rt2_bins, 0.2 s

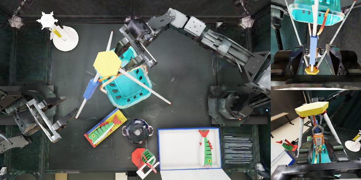R 126 47 340, -60 75 -26, 79 61 -8, 29. L 1 213 285, 56 -77 -32, 79 61 -10, 44. Camera -1 3 888, 9 -1 -100, 0 -100 1

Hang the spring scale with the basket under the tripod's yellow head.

0 128 126 131 128 128 129 192 128 128 128 128 128 128 68
